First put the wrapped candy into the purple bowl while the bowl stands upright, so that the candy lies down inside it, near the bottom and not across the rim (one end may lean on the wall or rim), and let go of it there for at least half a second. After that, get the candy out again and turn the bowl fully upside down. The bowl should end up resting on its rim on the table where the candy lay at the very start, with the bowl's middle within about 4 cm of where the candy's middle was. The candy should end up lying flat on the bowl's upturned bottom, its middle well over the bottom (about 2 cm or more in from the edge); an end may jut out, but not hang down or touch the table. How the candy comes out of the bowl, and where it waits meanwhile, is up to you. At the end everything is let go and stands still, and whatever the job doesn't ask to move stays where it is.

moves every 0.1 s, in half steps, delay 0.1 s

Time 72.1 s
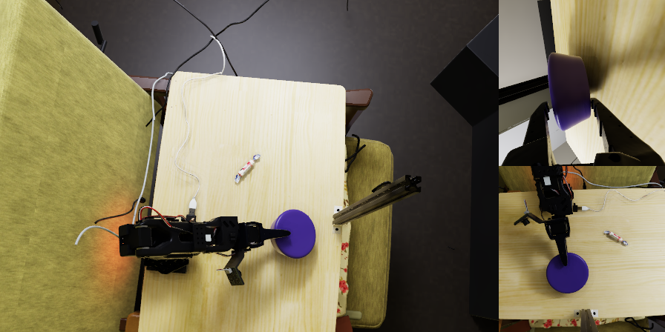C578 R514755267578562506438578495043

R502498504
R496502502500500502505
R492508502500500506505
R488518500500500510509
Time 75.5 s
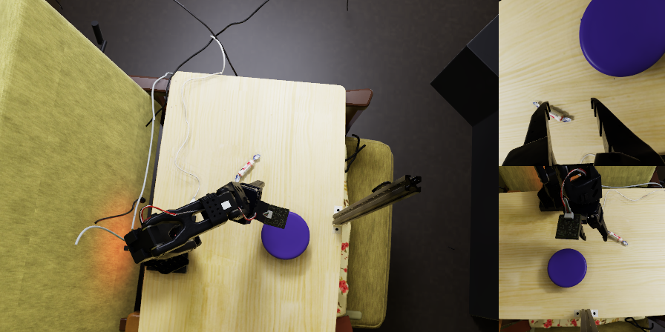C578 R504752286530595513482519403041

R473516554476398500495
R471516550476404500494
R471516548480408498500
R476514536486430498495
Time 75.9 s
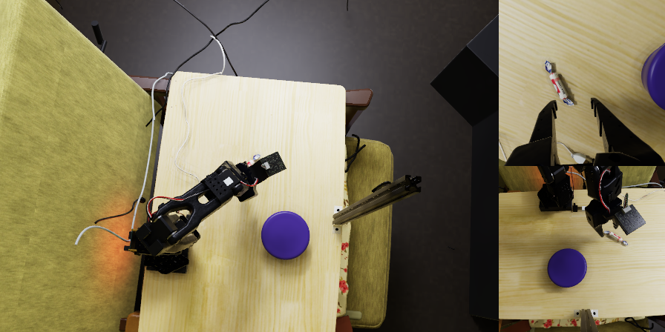C578 R499755296521597514551502414034

R480512524488452500500
R490506512494474500500
R496504504498492500500
R498504500
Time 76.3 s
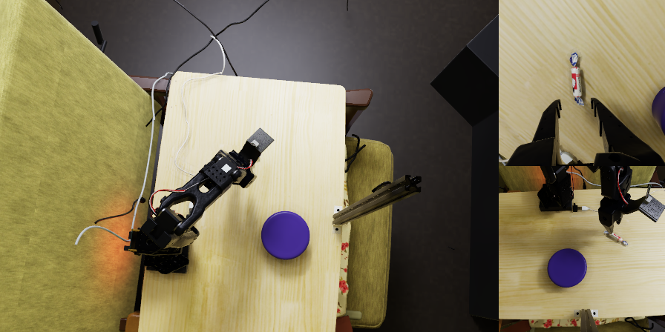C578 R496756300517597514573497432030

R498504500
hold
R498504500
R498504500
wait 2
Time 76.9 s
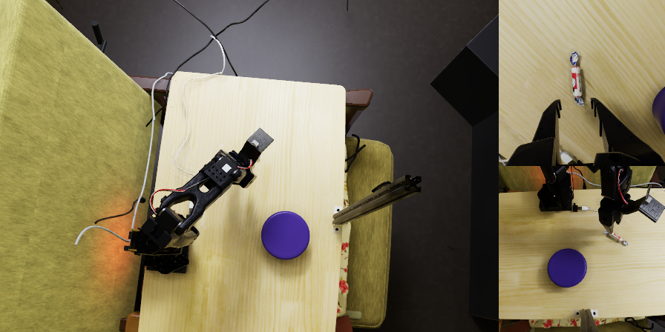C578 R496756300517598514574497432030

hold
hold
R504512508
R508524516500504502500
R508534514
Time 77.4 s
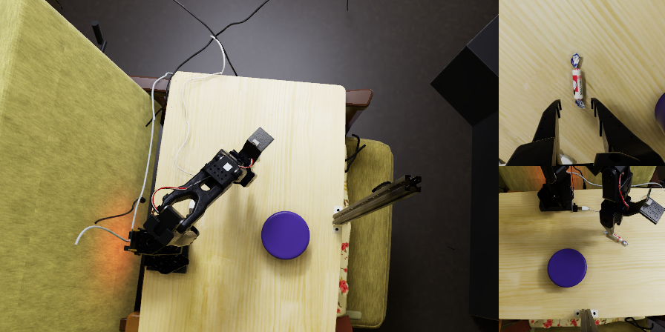C578 R496758301516598514574497433030

R508540512
R506532506
R504524502
R500512504500500500488
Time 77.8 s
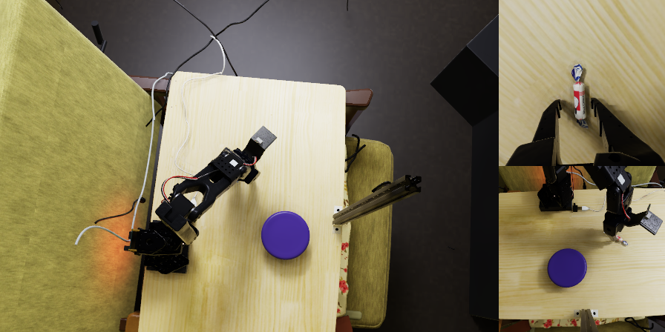C578 R497765303516598514575497434030

R494504506500498500488
R494502502500498500473
R498500500500502500479
R500502498498502502489
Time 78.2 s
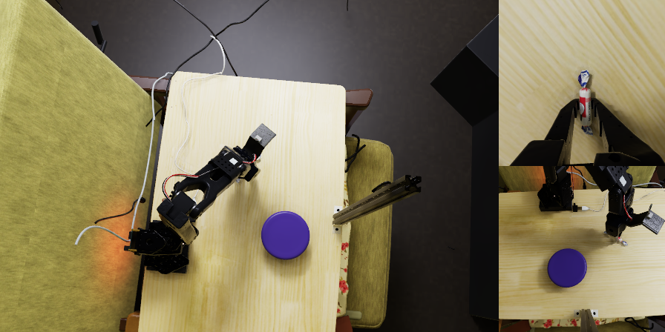C578 R498766305517597516576497435011

R500500500500502500489
R500500498500502500489
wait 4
R500482500
R500464500
R510444496502506498490
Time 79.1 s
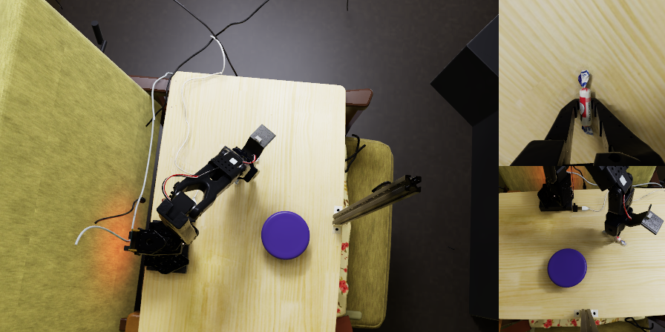C578 R497765304515598513575497434011

R522432488502514498490
R548448463502534496490
R573468437504552496490
R573482413502562498490
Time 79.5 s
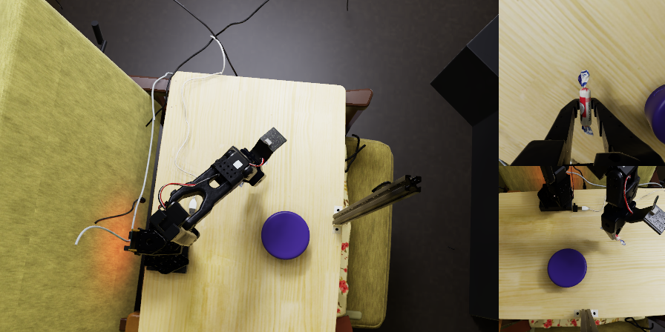C578 R502755299517598510564497424011

R567486401502566498490
R553490397502564498490
R541490398502558498490
R525492420500544500490
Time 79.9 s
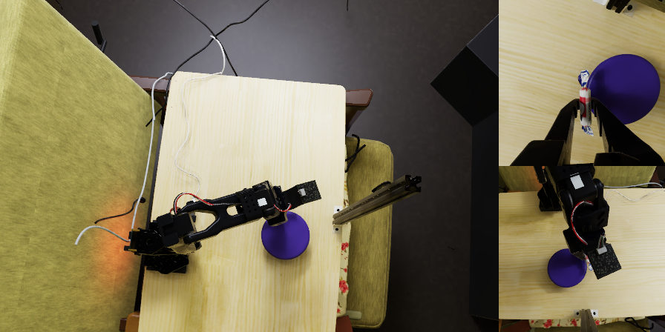C578 R514753279521598503525497403011

R517494442500532498490
R506496470500516498490
R502498488500506500490
hold
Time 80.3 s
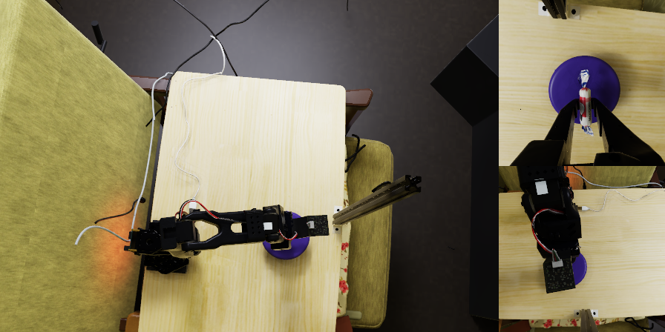C578 R517752270522598499507497400011

hold
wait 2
R502506498
R500512500
R498520498
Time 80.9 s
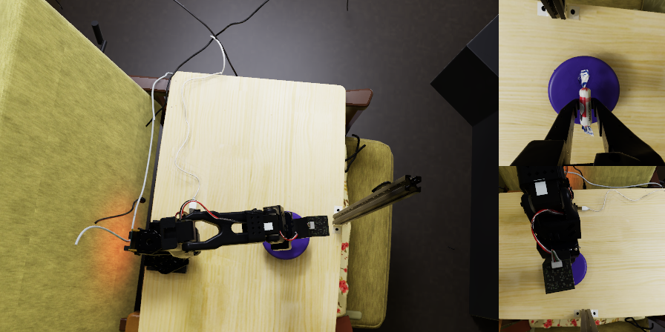C578 R518752270522597499506497400011

R500524498
R498524498
R498518498
R498510498500502500515
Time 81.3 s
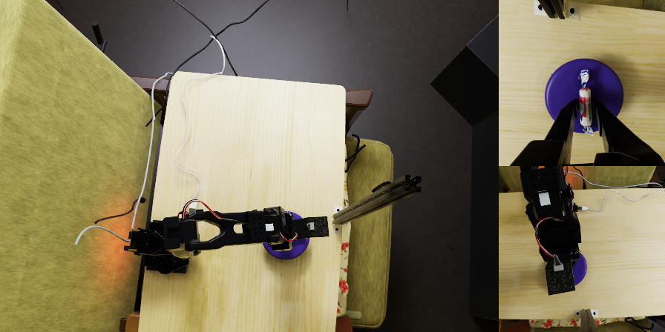C578 R518755270523597499506498400011

R498504500500502500515
R500502500500500500513
hold
hold
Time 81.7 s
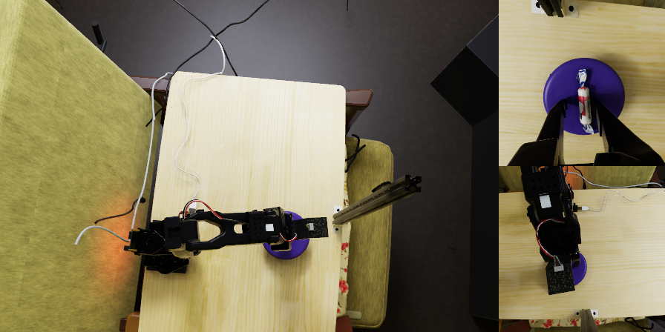C578 R518756269523597499506498400024

hold
hold
R500494498500502500500
R498490494
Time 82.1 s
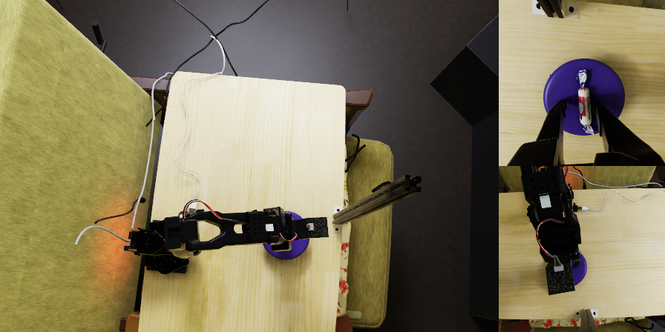C578 R518756269523597499506498400025

R498468494500504496500
R496450496
R490440498502500484514
R482440498502500474514
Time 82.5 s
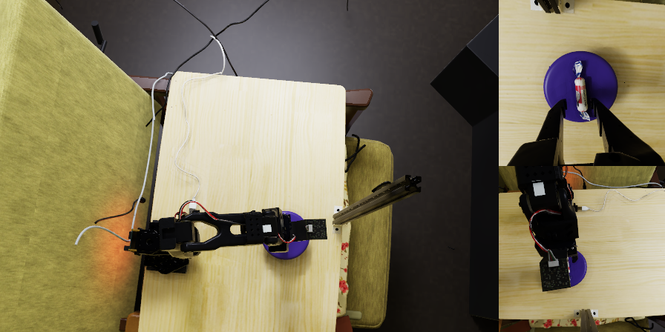C578 R516750269524597499504498400027

R478456498502500480516
R482472498502500486508
R492484500500500492505
R496494500
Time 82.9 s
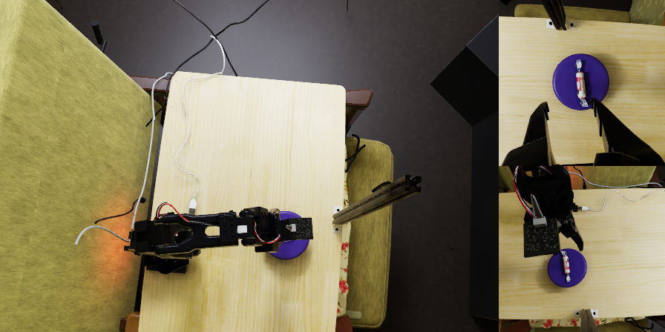C578 R514742268537593500504498400043

hold
hold
hold
hold
hold
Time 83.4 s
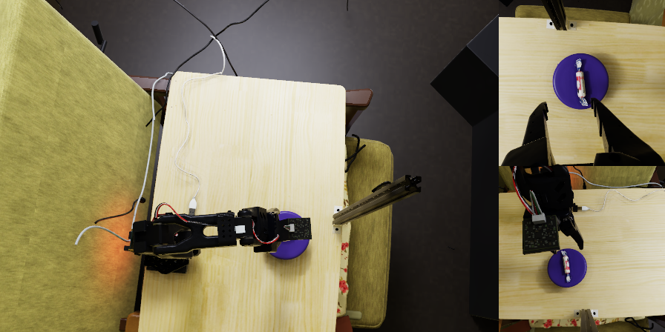C578 R513742268537593500504498400044

hold
hold
hold
hold
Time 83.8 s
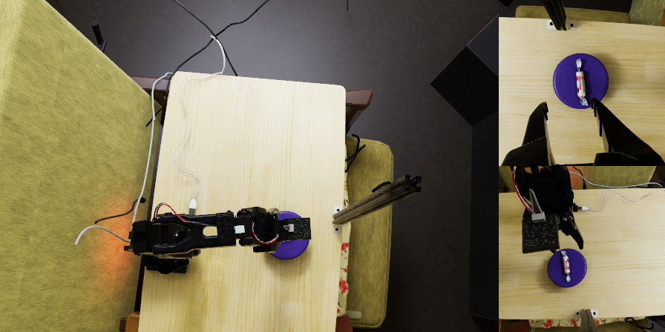C578 R513742268537593500504498400044

hold
hold
hold
hold
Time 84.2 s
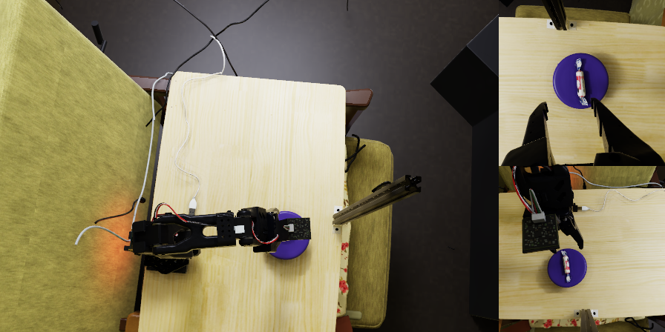C578 R513742268537593500504498400044

done
